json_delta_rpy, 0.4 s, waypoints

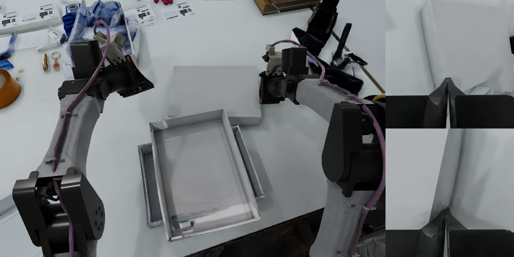R 527 -329 18, 64 10 -77, -7 -98 -19, 0. L 586 17 140, 50 -72 -49, -42 -69 59, 0. Camera 112 20 703, 46 -13 -88, -27 -96 0

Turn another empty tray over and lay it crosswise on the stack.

{"right": {"position": {"x": -1.5, "y": 14.4, "z": 4.9}, "rotation": {"roll": 0.2, "pitch": -0.5, "yaw": -0.4}}, "left": {"position": {"x": 3.3, "y": 5.2, "z": -30.0}, "rotation": {"roll": 0.3, "pitch": 2.5, "yaw": 3.2}}}
